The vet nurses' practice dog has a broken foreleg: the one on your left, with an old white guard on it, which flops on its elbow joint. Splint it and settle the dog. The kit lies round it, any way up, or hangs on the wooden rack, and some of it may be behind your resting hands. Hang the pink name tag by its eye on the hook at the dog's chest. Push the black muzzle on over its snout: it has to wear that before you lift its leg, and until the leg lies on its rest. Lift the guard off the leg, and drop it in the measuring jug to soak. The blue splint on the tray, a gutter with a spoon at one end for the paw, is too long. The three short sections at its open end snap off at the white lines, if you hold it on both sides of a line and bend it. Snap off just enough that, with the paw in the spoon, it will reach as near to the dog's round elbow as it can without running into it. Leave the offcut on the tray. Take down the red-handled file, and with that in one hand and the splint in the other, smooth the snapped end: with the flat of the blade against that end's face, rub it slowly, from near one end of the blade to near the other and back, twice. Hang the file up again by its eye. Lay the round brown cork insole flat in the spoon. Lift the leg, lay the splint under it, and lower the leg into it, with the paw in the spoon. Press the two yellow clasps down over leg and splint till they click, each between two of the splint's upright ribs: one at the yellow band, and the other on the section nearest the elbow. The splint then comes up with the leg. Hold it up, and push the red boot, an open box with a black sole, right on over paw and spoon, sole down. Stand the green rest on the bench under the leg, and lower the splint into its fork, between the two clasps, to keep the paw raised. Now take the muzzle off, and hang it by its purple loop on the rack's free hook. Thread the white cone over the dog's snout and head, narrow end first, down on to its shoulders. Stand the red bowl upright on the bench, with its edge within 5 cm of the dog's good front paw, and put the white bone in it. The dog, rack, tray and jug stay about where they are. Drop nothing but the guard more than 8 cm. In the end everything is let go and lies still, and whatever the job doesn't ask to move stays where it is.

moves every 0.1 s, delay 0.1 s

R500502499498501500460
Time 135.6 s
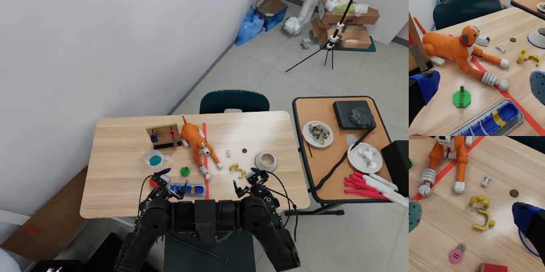C563 R538775340456545578584490553094e563733247 L465765337556526578582497442094e428734246

R501505498496502499460
R501508497492504498469
R501511496489506498488
R500513495486507498500
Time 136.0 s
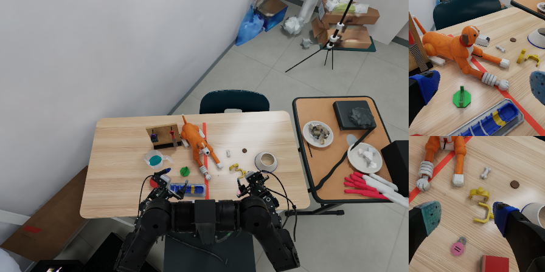C563 R539778339461552576586492550052e562734247 L465765337556526578582497442094e428734246

R500515495485508498500
R500516495484508497500
R500516494483508497500
R500515495484508497500
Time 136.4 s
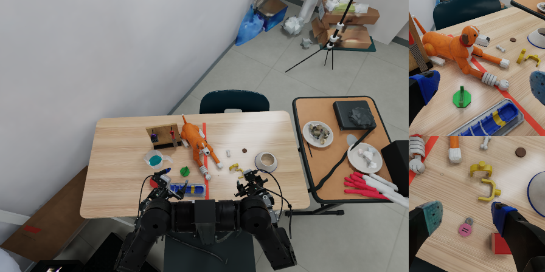C563 R540786336474572564592499539050e561737250 L465765337556526578582497442094e428734246

R500515495484508498500
R499516495484509498500
R500517495484509497500
R500517494483508497500
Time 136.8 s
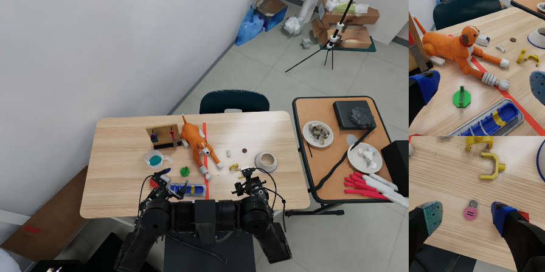C563 R540791334482584551596503529050e559742255 L465765337556526578582497442094e428734246

R502518493482508497500
R502518494483509497500
R501518493483509497500
R500511496490505498500
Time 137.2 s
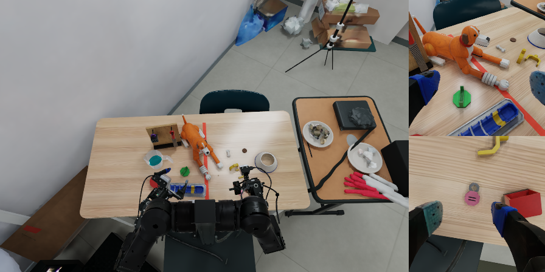C563 R540799331492596528599504515050e557747263 L465765337556526578582497442094e428734246

R500510497491504499500e504503514
R501512494489505498500e506502517
R503512495489505497500
R502507496493503498500
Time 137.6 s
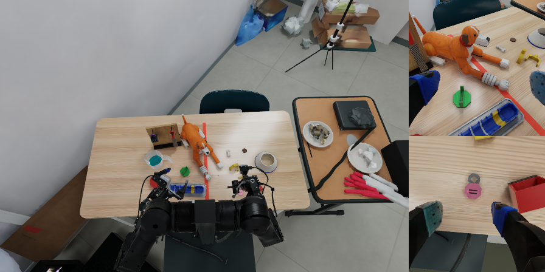C563 R540802330495598518600503509050e557749268 L465765337556526578582497442094e428734246

R502506497494503499500
R501507496493503499500
R501508497492504499500e507499514
R500506497494503499500e511497513
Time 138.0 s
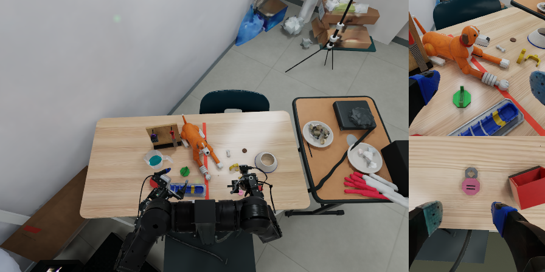C563 R540805329497600509600502504050e557750272 L465765337556526578582497442094e428734246

R503505497495502498500
R502505497495502498500
R502504498496501499500
R500502498e504498504
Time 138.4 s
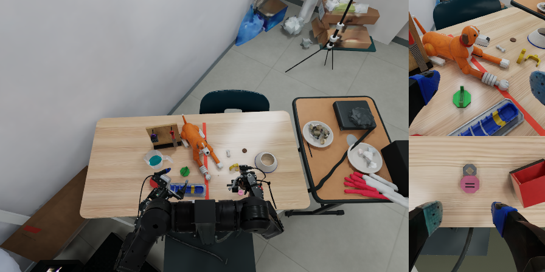C563 R541806328500600503600500501050e559749276 L465765337556526578582497442094e428734246

R500501498e505498502
R502501499
hold
hold
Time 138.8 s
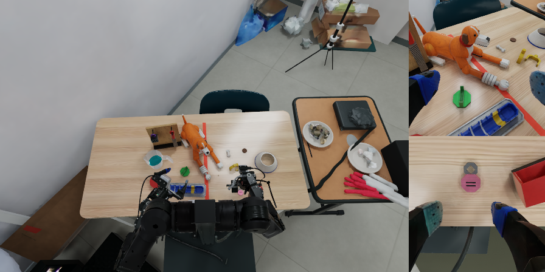C563 R541807327500600502600500501050e559749276 L465765337556526578582497442094e428734246

hold
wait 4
R500503500
R500506501
R499512500
